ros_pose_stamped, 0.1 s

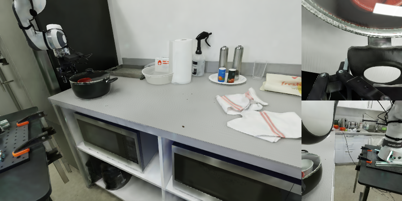R 401 474 84, -2 0 -100, -82 -58 2, 79. Camera 265 -669 390, 50 74 -45, 80 -60 -8
pose: {position: {x: 0.4006, y: 0.4742, z: 0.0837}, orientation: {x: 0.888, y: -0.460, z: -0.009, w: 0.007}}
gripper: {position: 0.0785}

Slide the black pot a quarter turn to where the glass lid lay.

pose: {position: {x: 0.3816, y: 0.4670, z: 0.0827}, orientation: {x: 0.904, y: -0.428, z: 0.000, w: 0.004}}
gripper: {position: 0.0408}
